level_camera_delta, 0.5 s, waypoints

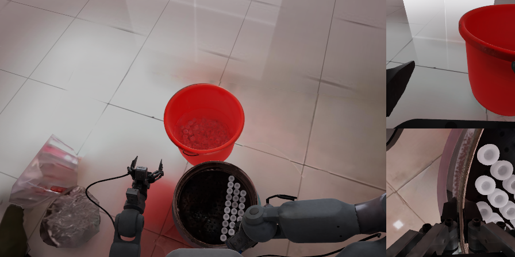R 146 1162 185, -6 100 4, -60 -7 80, 4. L -210 1146 503, 13 26 96, 99 2 -14, 101. Camera 1529, -2 87 49, 100 2 0

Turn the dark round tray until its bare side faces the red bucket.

R420503479503572501496
